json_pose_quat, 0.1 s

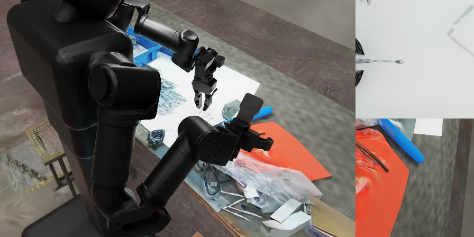R 368 -347 176, 78 20 -59, 24 -97 -1, 94. L 456 -32 20, -1 0 -100, 29 -96 0, 17. Camera -264 -718 924, 46 54 -70, 76 -65 0
{"right": {"position": [0.368, -0.347, 0.176], "rotation": [0.058, -0.886, -0.106, -0.447], "gripper": 0.094}, "left": {"position": [0.456, -0.032, 0.020], "rotation": [0.000, -0.989, -0.146, 0.004], "gripper": 0.017}}

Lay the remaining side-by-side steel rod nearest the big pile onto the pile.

{"left": {"position": [0.456, -0.031, 0.011], "rotation": [0.002, -0.989, -0.146, 0.003], "gripper": 0.015}}
